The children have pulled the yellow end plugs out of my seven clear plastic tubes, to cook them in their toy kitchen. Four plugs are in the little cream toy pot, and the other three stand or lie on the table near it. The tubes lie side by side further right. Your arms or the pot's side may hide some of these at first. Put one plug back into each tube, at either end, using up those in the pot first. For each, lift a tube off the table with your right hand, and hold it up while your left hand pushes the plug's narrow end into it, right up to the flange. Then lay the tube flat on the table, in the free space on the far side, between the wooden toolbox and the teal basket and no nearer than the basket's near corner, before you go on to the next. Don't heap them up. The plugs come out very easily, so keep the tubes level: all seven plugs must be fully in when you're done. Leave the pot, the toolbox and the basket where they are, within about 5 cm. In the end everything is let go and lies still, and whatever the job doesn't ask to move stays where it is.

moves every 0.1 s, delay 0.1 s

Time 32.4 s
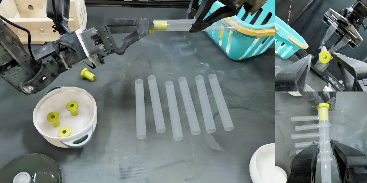C552 R525561335451587500498500600018 L508560336590471534503429430039

L487496495
L492496494500501500468
L495498495500501500468
L496497496500501500481
L496498496
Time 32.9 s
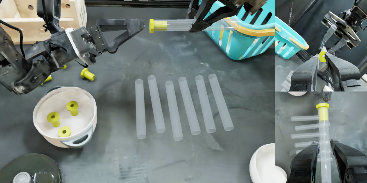C552 R525561335451587500498499600018 L506559336589471534504429430006

L496498495
L498498496
L499499497
L502500499
L506500501
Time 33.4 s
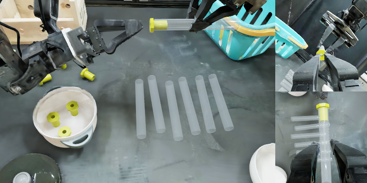C552 R525561335451587500498499600018 L505559335590471533503429430006

L506501501
L509500501
L510500501
L510500501
L510502501
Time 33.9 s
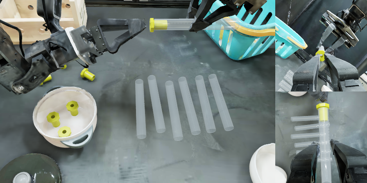C552 R525560335451587500498499600018 L507558335590471533503428431006

L508503501
L506503501
L505503501
L505503501
L505502501
L504502501
